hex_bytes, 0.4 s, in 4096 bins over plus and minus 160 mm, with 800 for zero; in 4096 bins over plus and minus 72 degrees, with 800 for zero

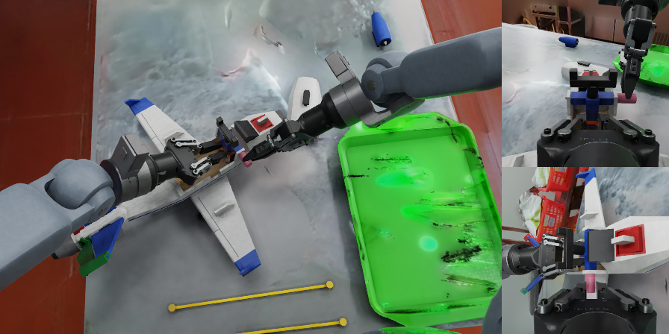R -3 791 371, -83 48 -28, 41 87 28, 13. L -53 815 401, 71 51 49, 56 0 -83, 18. Camera 900, 0 91 41, 100 0 0

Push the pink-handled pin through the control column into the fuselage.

7F280E80380080180CBEF800800800800800800B4D
